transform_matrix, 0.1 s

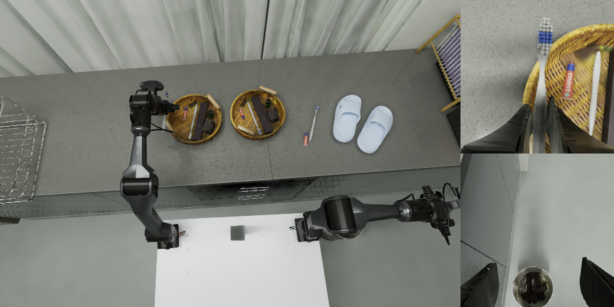R 22 -677 149, 7 -67 -74, -99 -10 0, 60. L 479 258 146, 47 -6 -88, -8 -100 2, 9. Camera -43 -8 1017, 33 2 -94, -5 -100 -3
right matrix: 0.080 -0.995 0.065 0.022 -0.738 -0.103 -0.667 -0.677 0.670 0.005 -0.742 0.149; gripper: 0.060
left matrix: 0.879 -0.083 0.470 0.479 -0.064 -0.996 -0.055 0.258 0.473 0.019 -0.881 0.146; gripper: 0.009

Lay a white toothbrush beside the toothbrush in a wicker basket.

left matrix: 0.864 -0.118 0.489 0.486 -0.099 -0.993 -0.065 0.230 0.493 0.008 -0.870 0.151; gripper: 0.002
